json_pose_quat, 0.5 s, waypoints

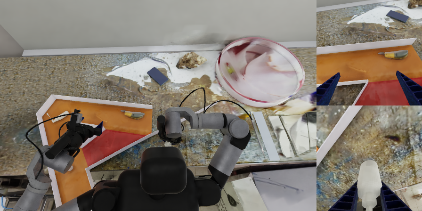R 249 -80 84, 0 0 -100, -38 -93 0, 36. L 347 315 227, 79 -23 -56, -27 -96 2, 103. Camera 9 -2 1078, 43 -3 -90, -5 -100 1
{"right": {"position": [0.249, -0.080, 0.084], "rotation": [0.000, -0.981, 0.193, -0.001], "gripper": 0.036}, "left": {"position": [0.347, 0.315, 0.227], "rotation": [0.073, 0.877, -0.115, 0.461], "gripper": 0.103}}

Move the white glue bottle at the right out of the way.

{"right": {"position": [0.283, -0.277, 0.086], "rotation": [0.001, -0.922, 0.387, -0.001], "gripper": 0.000}}
